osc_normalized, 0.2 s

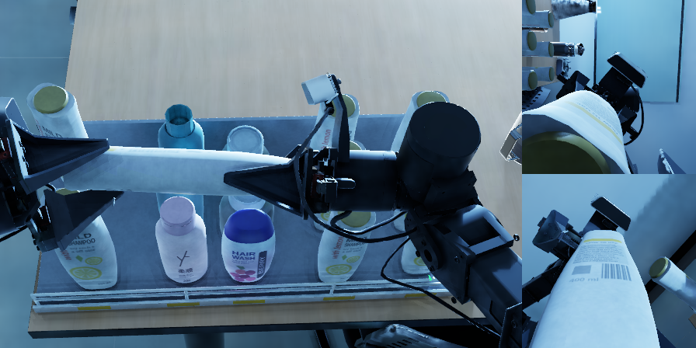R 333 -6 331, 5 100 -2, 59 -4 -81, 59. L 331 124 341, 36 -93 1, -3 0 100, 83. Camera 5 1 872, 52 -4 -85, -1 -100 4

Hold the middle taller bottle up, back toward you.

[0.002, 0.004, -0.008, -0.021, -0.497, -0.003, 0.57, 0.001, -0.001, -0.016, -0.002, 0.003, 0.017, -1.00]
